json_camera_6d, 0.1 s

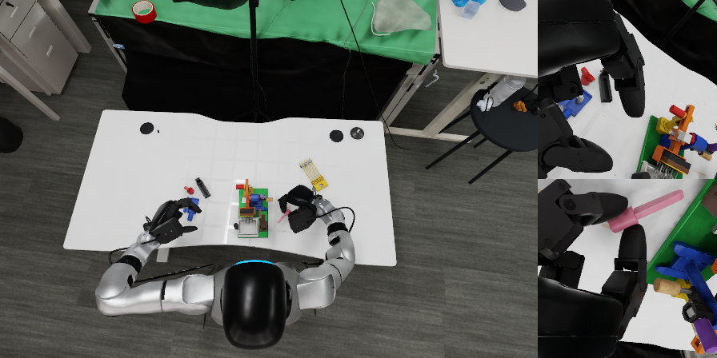R 68 121 1079, -31 58 76, -80 -58 12, 13, tips 5 76 131, 4 97 126, -42 45 65. L -229 126 928, 71 29 64, -16 95 -26, 41, tips 12 -59 128, 11 -109 133, -36 -43 61. Camera 1091, 0 -36 -93
{"right": {"position": [0.068, 0.121, 1.079], "rotation": [-0.511, 0.569, -0.644, -0.803, -0.584, 0.122], "gripper": 0.013, "thumb": [0.005, 0.076, 0.131], "index": [0.004, 0.097, 0.126], "middle": [-0.042, 0.045, 0.065]}, "left": {"position": [-0.229, 0.126, 0.928], "rotation": [0.687, -0.081, -0.722, -0.161, 0.952, -0.260], "gripper": 0.041, "thumb": [0.012, -0.059, 0.128], "index": [0.011, -0.109, 0.133], "middle": [-0.036, -0.043, 0.061]}}

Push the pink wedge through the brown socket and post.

{"right": {"position": [0.067, 0.117, 1.075], "rotation": [-0.512, 0.568, -0.645, -0.798, -0.592, 0.113], "gripper": 0.000, "thumb": [0.005, 0.076, 0.131], "index": [0.004, 0.097, 0.126], "middle": [-0.042, 0.045, 0.065]}, "left": {"position": [-0.228, 0.125, 0.928], "rotation": [0.687, -0.082, -0.722, -0.161, 0.952, -0.261], "gripper": 0.047, "thumb": [0.012, -0.060, 0.128], "index": [0.011, -0.108, 0.133], "middle": [-0.036, -0.043, 0.060]}}
